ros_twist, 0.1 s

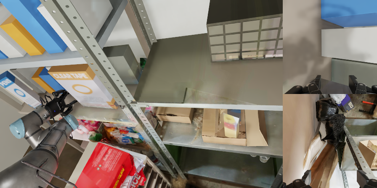R 372 -360 428, 47 1 -88, -1 100 1, 87. L 598 776 289, 88 -15 -44, 45 -1 90, 58. Camera 140 -3 929, 54 43 -73, 24 -90 -35

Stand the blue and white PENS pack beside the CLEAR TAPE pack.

right_twist: {linear: {x: 0.000, y: 0.000, z: 0.000}, angular: {x: 0.00, y: 0.00, z: 0.00}}
right_gripper: {position: 0.087}
left_twist: {linear: {x: -0.009, y: 0.021, z: 0.015}, angular: {x: -0.11, y: -0.08, z: 0.14}}
left_gripper: {position: 0.058}
